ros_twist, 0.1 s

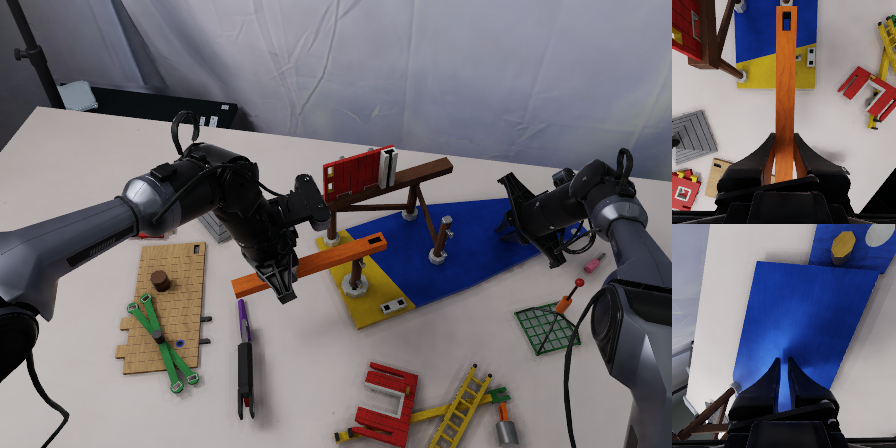R 555 -258 25, 30 33 -89, -67 -60 -45, 9. L 357 78 126, 13 -20 -97, -86 -51 -1, 22. Camera -16 -55 734, 60 10 -79, 16 -99 0

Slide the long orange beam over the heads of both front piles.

right_twist: {linear: {x: -0.006, y: 0.000, z: -0.006}, angular: {x: 0.00, y: 0.00, z: 0.00}}
right_gripper: {position: 0.008}
left_twist: {linear: {x: 0.000, y: 0.000, z: 0.000}, angular: {x: -0.02, y: 0.01, z: 0.01}}
left_gripper: {position: 0.000}
